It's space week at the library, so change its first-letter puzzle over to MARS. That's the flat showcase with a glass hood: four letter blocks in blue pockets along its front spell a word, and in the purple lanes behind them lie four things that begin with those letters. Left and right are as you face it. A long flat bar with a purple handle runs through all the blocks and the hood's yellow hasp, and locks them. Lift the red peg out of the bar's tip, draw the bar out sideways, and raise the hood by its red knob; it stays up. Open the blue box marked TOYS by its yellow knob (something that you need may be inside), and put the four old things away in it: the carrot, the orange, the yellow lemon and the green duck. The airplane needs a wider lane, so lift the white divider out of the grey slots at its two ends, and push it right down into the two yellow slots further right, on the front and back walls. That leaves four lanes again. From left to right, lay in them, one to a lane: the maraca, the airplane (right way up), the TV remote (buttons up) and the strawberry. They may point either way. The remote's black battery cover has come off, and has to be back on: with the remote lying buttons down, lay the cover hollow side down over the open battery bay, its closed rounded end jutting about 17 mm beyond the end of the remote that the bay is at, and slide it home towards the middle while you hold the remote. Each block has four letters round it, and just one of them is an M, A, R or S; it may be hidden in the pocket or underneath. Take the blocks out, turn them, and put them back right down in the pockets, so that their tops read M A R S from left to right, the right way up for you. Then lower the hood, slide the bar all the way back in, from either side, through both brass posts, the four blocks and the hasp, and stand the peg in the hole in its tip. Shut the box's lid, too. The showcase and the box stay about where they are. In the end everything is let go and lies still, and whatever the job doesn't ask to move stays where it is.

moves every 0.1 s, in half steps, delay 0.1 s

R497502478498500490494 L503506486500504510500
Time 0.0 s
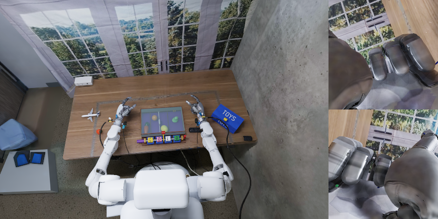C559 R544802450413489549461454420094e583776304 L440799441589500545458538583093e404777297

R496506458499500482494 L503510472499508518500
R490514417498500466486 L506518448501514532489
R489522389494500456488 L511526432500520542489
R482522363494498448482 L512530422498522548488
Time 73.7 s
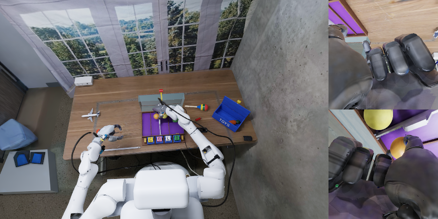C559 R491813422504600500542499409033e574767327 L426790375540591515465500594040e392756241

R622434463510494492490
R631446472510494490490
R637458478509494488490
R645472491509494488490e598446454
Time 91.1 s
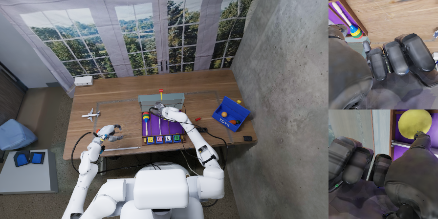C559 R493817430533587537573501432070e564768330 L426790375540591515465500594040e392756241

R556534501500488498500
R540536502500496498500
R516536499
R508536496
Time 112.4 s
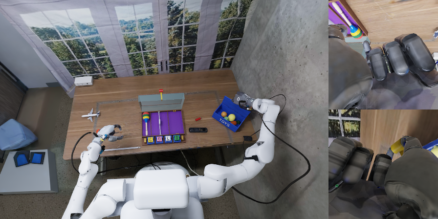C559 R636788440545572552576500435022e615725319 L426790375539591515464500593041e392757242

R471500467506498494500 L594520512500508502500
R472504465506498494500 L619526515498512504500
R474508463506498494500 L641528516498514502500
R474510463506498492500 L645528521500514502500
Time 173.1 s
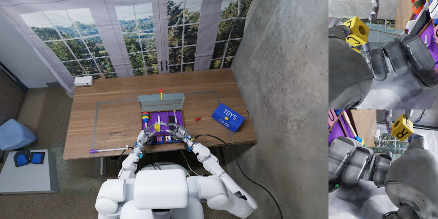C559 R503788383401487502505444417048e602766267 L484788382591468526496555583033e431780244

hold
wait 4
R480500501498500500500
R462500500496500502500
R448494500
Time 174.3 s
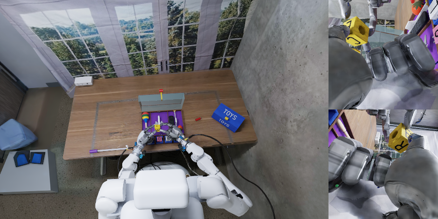C559 R492787383401487502506442418048e597770270 L484788381591468526496555583033e431780244

R490496500500500502460
R498500502500500500468
R500502502500500500468
R500502502500500500468
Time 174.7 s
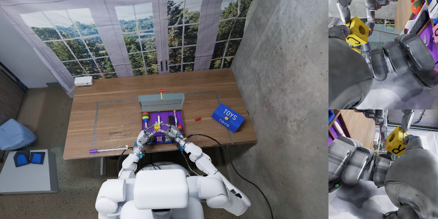C559 R490787383401486502506443418035e596771270 L483788382591469526495555583033e431780244

L502498500500500498518
L504498500500500498518
L504500500500500500515
hold
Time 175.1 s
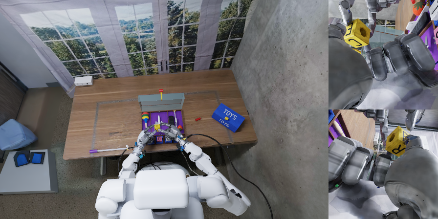C559 R490787383401486502506443418035e596771270 L484788381591468526496555583044e431780244

L496502502
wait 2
L480508495
L462514490
L451522488
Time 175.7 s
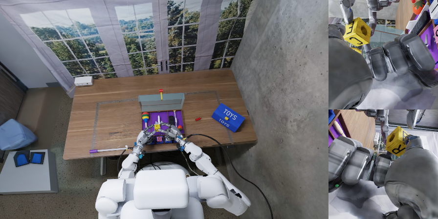C559 R490787383401486502506443418035e596771270 L481788381591468526496555584046e430780243

L451524488
L470516493
L488510495
L498504498
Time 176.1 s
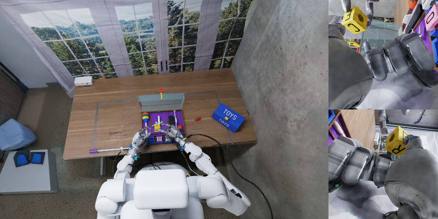C559 R490787383401486502506443418035e597771271 L475791379591468526495555583046e427779242

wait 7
R510504498505496488490 L508508500503504512500
R520510499509492478490 L516514501507508524500
R534512500516488465490 L526520503510512541500
R540518500518486455490 L534524506512514551500
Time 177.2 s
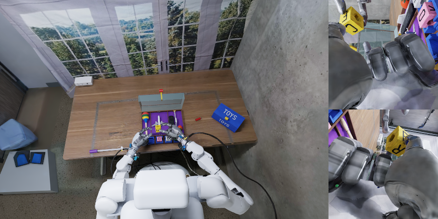C559 R493789383400497498503445416035e600768272 L477794379596480522491552585046e424778244

R546518500522484449490 L538520506514516553500
R548518500522482449490 L542518506516518555500
R548518500520480449490 L542518506516518555500
R548520498522482447490 L544516506516518555500
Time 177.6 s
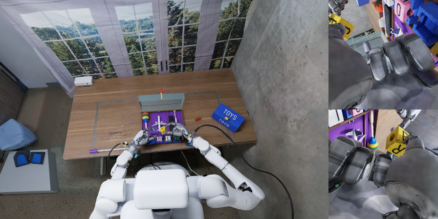C559 R503794383408536488496459409035e612755279 L484803379597524509482537591046e414778250

R548518498522482447490 L544518504516518555500
R546520496520482447490 L546516502516518555500
R546522498520482447490 L548516502514518555500
R544520496522480449490 L552514502514518553500
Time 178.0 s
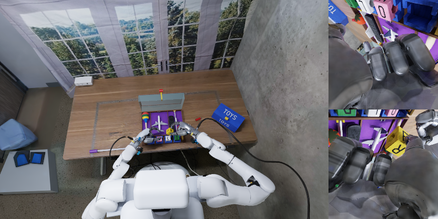C559 R512799383426566487494474404035e618743285 L490809380582558503480522595046e408778259

R544520496520480449490e509466514 L554514502514520553500
R544524494518482447490e506480510 L556518501514520553500e488508596
R538518496520484453490 L554518500514518549500
R534518494518482455490 L554522496512518545500
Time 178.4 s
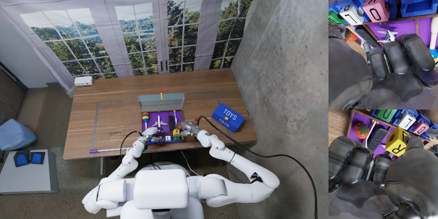C559 R522803384458590492500491400035e620736289 L497815381552585503485506599046e405779273

R530520491514486461490e500498508 L540536494507514524500
R522514493511490470490e496516498 L528548493502508508500
R504508492503494488490 L506552498
R496506490 L504540498
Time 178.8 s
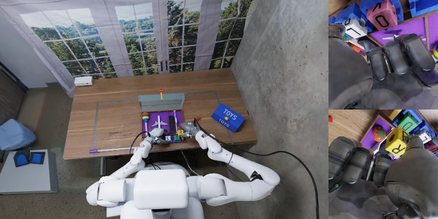C559 R528807383483598498508500400035e621734291 L503824381537593503492500600046e407781282

Re496518490 L504522500500500500460
Re497518488 L504510496498500500460
R498504498 L502502498500500500470
R500504498 L502502500500500500470
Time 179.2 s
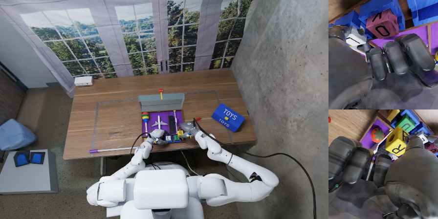C559 R528806383482598498508499400035e620736290 L503827381537593503492500600033e407781282

L502502500500500500470
hold
hold
hold
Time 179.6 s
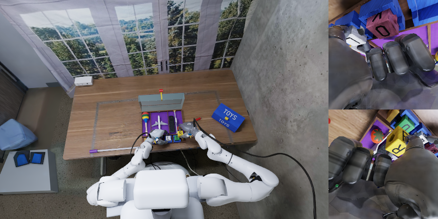C559 R528807383482598498508499400035e620736290 L503827381537593503492500600033e407781282

hold
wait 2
L500478498
L500452498
Re493524484 L500426500498502492490
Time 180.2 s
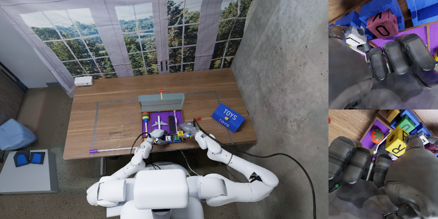C559 R528807383482598498508499400035e620737289 L502825380537593502491501600033e407781282

Re491532482 L500416500497506484490
L490416496489510467490
L478420493484514455490
R480506497504500504490 L462426500484512451490
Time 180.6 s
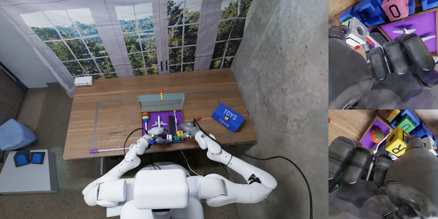C559 R528807383482598498508499400035e619741288 L504811377553584490500511599033e402778281

R460512494508500508490e479556479 L458432502482512449490
R427520487511500515490e465576476 L458440498480512451490
R405526482513500521490 L458444498480512451490
R413528480509498518490 L464444496480514449490
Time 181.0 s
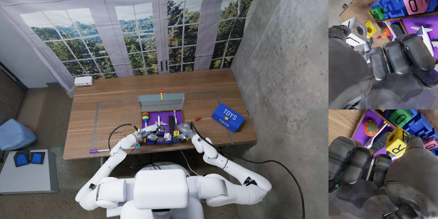C559 R519809383476597506508508401035e615749285 L499796374578555471519523595033e397774277

R433528485505500514490 L468444495478514447490
R464534494504500508490 L470444493478514449490
R482544495 L474444491478516449490
R496530498 L476442491478516447490
